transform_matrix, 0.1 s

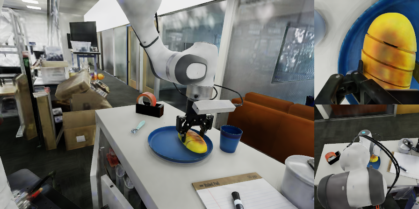R 524 -259 27, 0 1 -100, -74 67 0, 74. Camera -36 -402 349, 83 45 -32, 49 -87 5
matrix: -0.674 -0.739 -0.001 0.524 -0.739 0.674 0.005 -0.259 -0.003 0.004 -1.000 0.027; gripper: 0.074

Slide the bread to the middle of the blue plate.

matrix: -0.673 -0.739 0.002 0.518 -0.739 0.673 0.001 -0.250 -0.002 0.000 -1.000 0.027; gripper: 0.033
